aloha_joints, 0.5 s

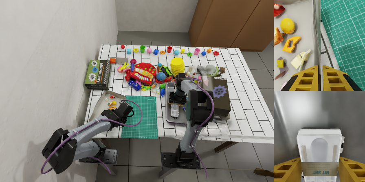R joints 1 111 73 -50 0 7, 355 -222 20, 4 1 -100, -10 -100 -1, 46. L joints -39 63 32 -36 -24 -12, 219 139 69, 53 9 -84, -29 -92 -28, 2. Camera -177 14 946, 55 2 -83, 6 -100 1
[-0.677, 1.097, 0.555, -0.627, -0.417, -0.217, 0.02, 0.017, 1.945, 1.282, -0.872, -0.007, 0.115, 0.49]

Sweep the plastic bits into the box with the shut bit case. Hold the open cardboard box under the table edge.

[-0.460, 1.248, 0.582, -0.462, -0.403, -0.187, 0.01, 0.018, 1.945, 1.269, -0.851, -0.008, 0.117, 0.00]
